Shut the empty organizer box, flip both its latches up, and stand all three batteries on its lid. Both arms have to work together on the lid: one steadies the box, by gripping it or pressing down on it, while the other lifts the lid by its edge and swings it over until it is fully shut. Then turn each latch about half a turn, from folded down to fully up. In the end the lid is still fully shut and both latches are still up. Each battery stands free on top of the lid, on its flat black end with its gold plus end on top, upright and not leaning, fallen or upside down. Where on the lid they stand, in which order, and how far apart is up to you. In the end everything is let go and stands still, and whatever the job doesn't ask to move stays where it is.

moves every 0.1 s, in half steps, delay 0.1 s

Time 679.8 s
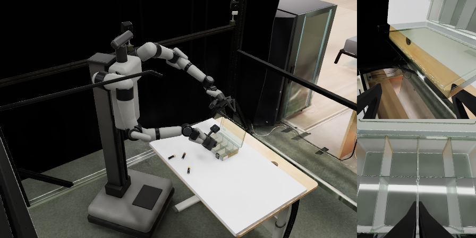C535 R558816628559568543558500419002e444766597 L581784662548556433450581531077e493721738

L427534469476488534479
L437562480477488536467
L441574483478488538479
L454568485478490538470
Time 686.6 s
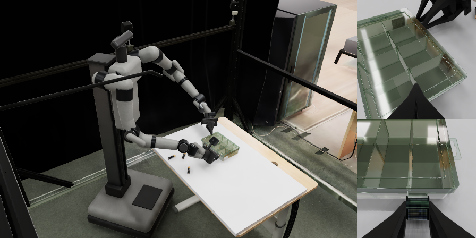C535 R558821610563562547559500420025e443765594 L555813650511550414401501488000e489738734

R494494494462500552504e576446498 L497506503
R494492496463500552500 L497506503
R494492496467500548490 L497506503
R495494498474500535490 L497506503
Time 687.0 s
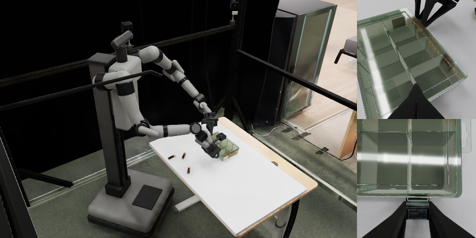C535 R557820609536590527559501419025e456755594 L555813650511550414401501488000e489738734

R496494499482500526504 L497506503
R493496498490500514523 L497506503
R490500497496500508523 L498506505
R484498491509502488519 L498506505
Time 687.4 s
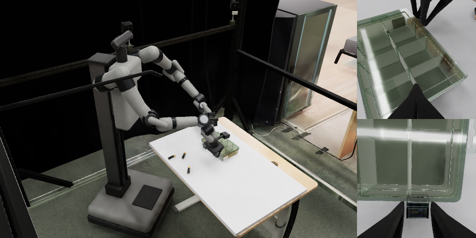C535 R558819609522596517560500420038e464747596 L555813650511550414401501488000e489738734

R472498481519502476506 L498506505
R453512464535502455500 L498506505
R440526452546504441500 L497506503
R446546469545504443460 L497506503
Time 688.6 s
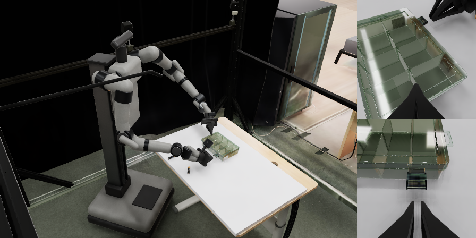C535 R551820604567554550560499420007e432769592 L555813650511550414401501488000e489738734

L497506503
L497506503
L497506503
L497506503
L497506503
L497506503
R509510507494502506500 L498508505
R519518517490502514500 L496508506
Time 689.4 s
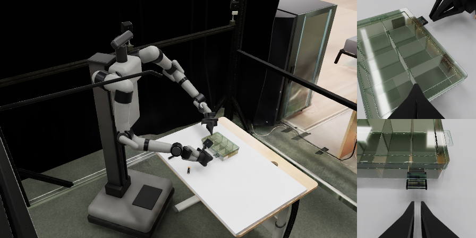C535 R551821604567555550559500420007e432769592 L555813650511550414401501488000e489738734

R525510521491500512500 L496510506
R528494511494500502500 L496510506
R517492500 L496510506
R506494498 L496510506
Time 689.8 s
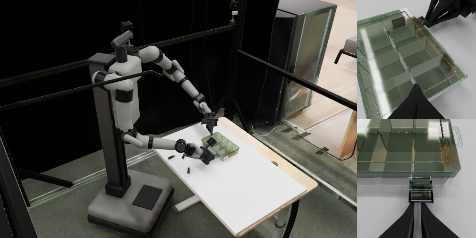C535 R554822608563561548559501420007e437768593 L555813650511550414401501488000e489738734

R504486499 L496510506
R504480501 L496510506
R508480505 L496510506
R509484507 L496510506
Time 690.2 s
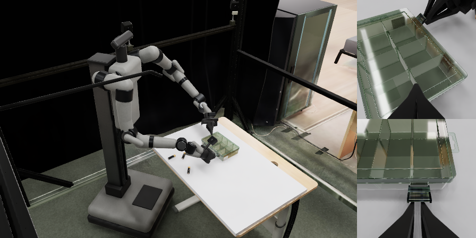C535 R555820608563561547559501419007e438768593 L555813650511550414401501488000e489738734

R514486508 L496510506
R518486508 L496510506
R518490508 L496510506
R516494509 L496510506
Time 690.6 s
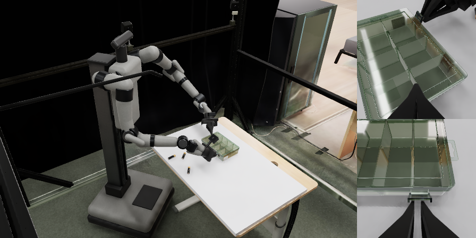C535 R557817609563561547559501419007e439767593 L555813650511550414401501488000e489738734

R510500505 L496510506
R507500502 L496510506
R493498492 L496510506
R481498483 L496510506
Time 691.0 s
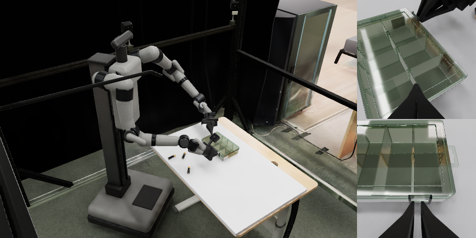C535 R558817610563561547559501419007e439767593 L555813650511550414401501488000e489738734

R452496503502500495539 L494510506
R420510525505502492539 L496510506
R404522558510502488525 L496510506
R406526581512500487506 L496510506
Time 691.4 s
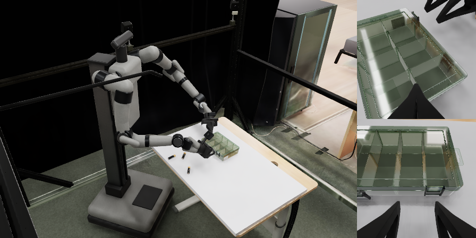C535 R549814613567556548559499419043e429771593 L555813650511550414401501488000e489738734

R429522585510498488500 L494510506
R454514572509500488500 L494510506
R490516544507502489500e483514536 L496510506
R515518531505500490500e510512535 L496510506
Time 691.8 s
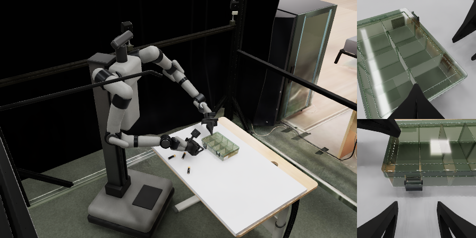C535 R536819628571547553559502419045e415776599 L555813650511550414401501488000e489738734

R523518522504500494500 L496510506
R520508514 L496510506
R515498505 L496510506
R511494500 L494510506
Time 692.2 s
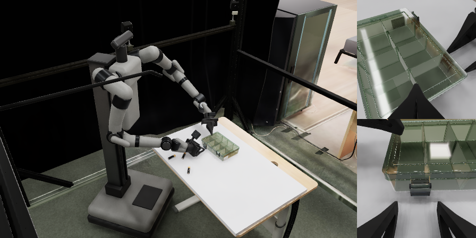C535 R538823632572544553558503419045e417777604 L555813650511550414401501488000e489738734

R506496500 L496510506
R504498501 L496510506
R503498501 L496510506
R504496501 L496510506
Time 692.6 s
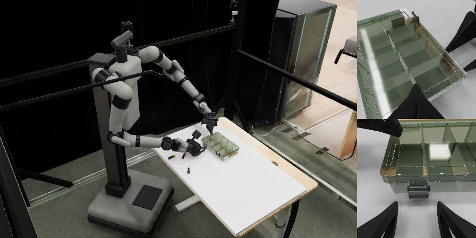C535 R539822632572544553558502419045e418777604 L555813650511550414401501488000e489738734

L496510506
L496510506
L496510506
L496510506
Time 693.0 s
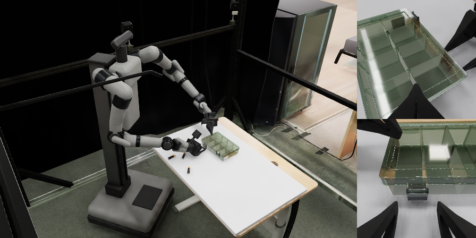C535 R539822632573544553558501419045e418777604 L555813650511550414401501488000e489738734

L496510506
L494510506
L496510506
R512506509500498500493 L496510506
R523512517500498500493 L494510506
R520506514499498498475 L496510506
R513496506499500498479 L496510506
R504496499493500509490 L496510506
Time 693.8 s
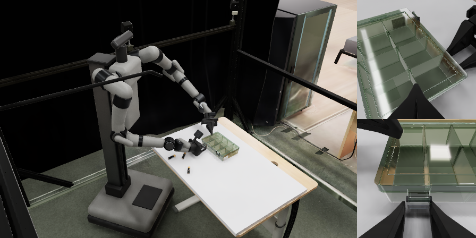C535 R542824634572544554559501420026e422777605 L555813650511550414401501488000e489738734

R501494497486500520493 L493510505
R497494497476500532493 L492510503
R494494494470500541493 L492510503
R494494494466500546490 L492510503
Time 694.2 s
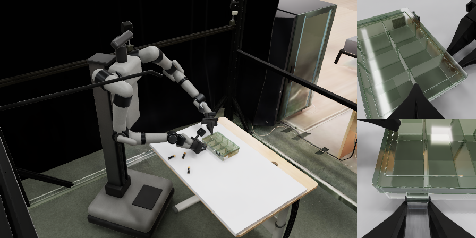C535 R542824634563562547560501420025e426775602 L555813650511550414401501488000e489738734

R493494492465500549504 L492510503
R493492492466498546500 L492510503
R493494492468498546500 L492510503
R494492494474500535490 L492510503
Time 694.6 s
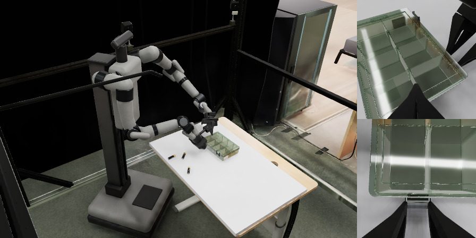C535 R541823633537588528560500420025e442767599 L555813650511550414401501488000e489738734

R494494494482500526490 L492510503
R495494498491500512523 L492510503
R493498498498500505523 L492510503
R489496493508502493522 L492510503
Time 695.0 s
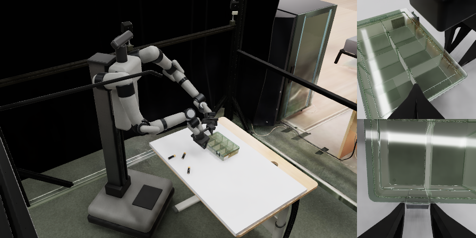C535 R540822632524595519561500421037e452761599 L555813650511550414401501488000e489738734

R481496488513502484508 L492510503
R475502479523502470506 L492510503
R471508479531502461500 L492510503
R472518487536502457500 L492510503
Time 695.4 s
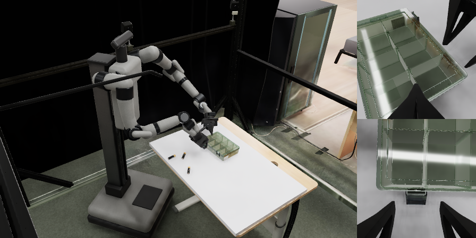C535 R540818631541586530561499421052e441767597 L555813650511550414401501488000e489738734

R479524501537502457500 L492510503
R493522511537502457500 L492510503
R503514514536502459500 L492510503
R507516514526502471491 L492510503
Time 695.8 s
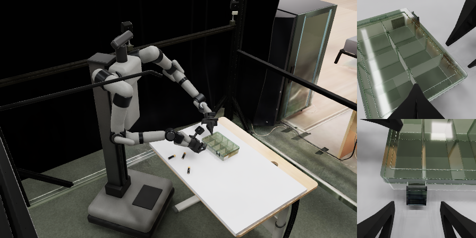C535 R539820631565558549561499420053e421775600 L555813650511550414401501488000e489738734

R514510514518502481491 L492510503
R515500512509502490487 L492510503
R510500503503502497493 L492510503
R505502496500502500477 L492510503
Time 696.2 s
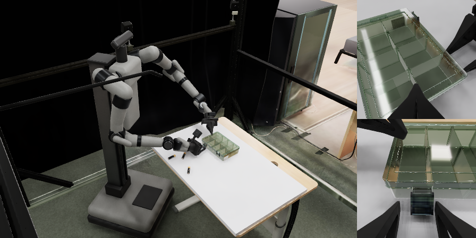C535 R540822634571544555561500420038e419777605 L555813650511550414401501488000e489738734

R503502497500502500482 L492510503
R499498498493500511490 L492510503
R499496496486500520493 L492510503
R497494497474500535493 L492510503
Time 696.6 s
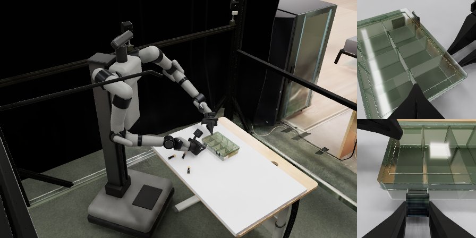C535 R541822633570549552560500420025e421776604 L555813650511550414401501488000e489738734

R496492495469500543493 L492510503
R496492495465500549490 L492510503
R497490492461500550490e597460486 L492510503
R494492494463500550504 L492510503
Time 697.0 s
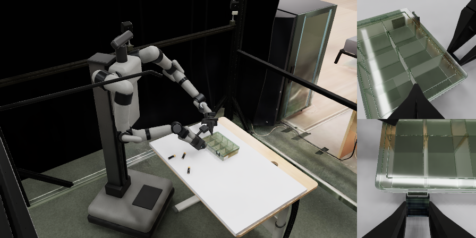C535 R540821633550578537560500420025e433771600 L555813650511550414401501488000e489738734

R496490495466500546500 L492510503
R498490494474500535500 L492510503
R495492498482500528500 L492510503
R495496498492500514523 L495510504
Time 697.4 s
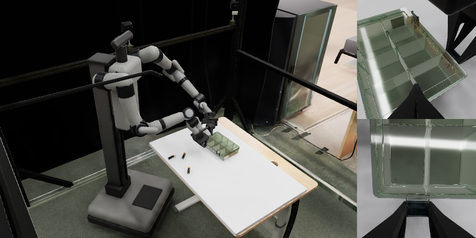C535 R540820632525595519560500420025e451761599 L555813650511550414401501488000e489738734

R491498499498500507522 L495510504
R483496489511502490519 L495510504
R472494482521502475506 L495510504
R457508469537502455500 L495510504
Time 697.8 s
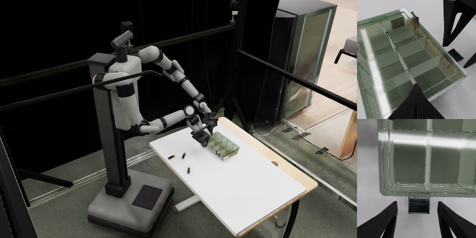C535 R540816632529593521561499421048e449762599 L555813650511550414401501488000e489738734

R441522462547502442500 L495510504
R447540477548504444460 L495510504
R465550504545500449460 L495510504
R485528518528500471474 L495510504
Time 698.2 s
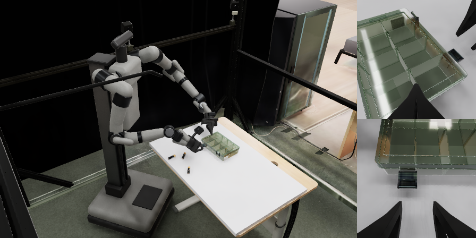C535 R535818626562564546560498420026e419774598 L555813650511550414401501488000e489738734

R493510505509502495494 L495510504
R507490495502502499505 L495510504
R504492494 L495510504
L495510504
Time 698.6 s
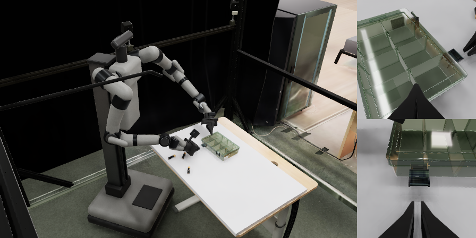C535 R533821628567554551561500420008e413776602 L555813650511550414401501488000e489738734

L495510504
L495510504
L495510504
L495510504
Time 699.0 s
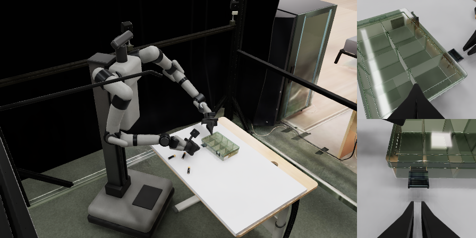C535 R534820627567554551560500420008e414776602 L555813650511550414401501488000e489738734

L495510504
L495510504
L495510504
L495510504
R510514509496500506500 L495510504
R521526516493500509500 L495510504
R526518518492500507500 L495510504
R526500512494500502500 L495510504
R517490505 L495510504
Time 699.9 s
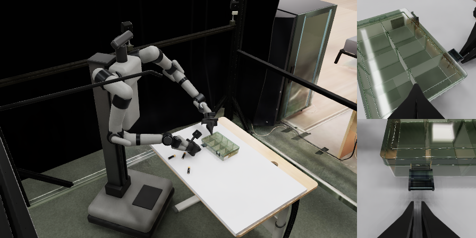C535 R536824630564559549560502420008e418776603 L555813650511550414401501488000e489738734

R508488504 L495510504
R503482503 L495510504
R504474505 L495510504
R508476505 L495510504
